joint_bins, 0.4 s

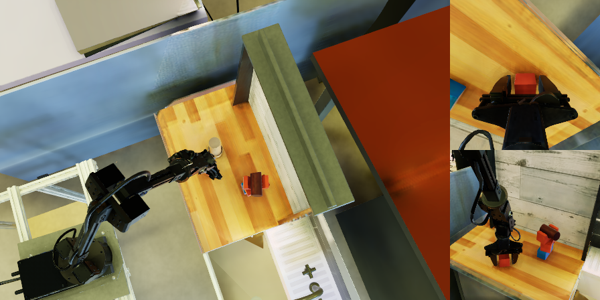R joints 22 33 22 7 27 -24, 308 132 20, 8 8 -99, -64 77 1, 44. Camera 308 -54 1069, 6 20 -98, 95 -31 -1

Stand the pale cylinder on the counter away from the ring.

130 107 124 118 156 142 255
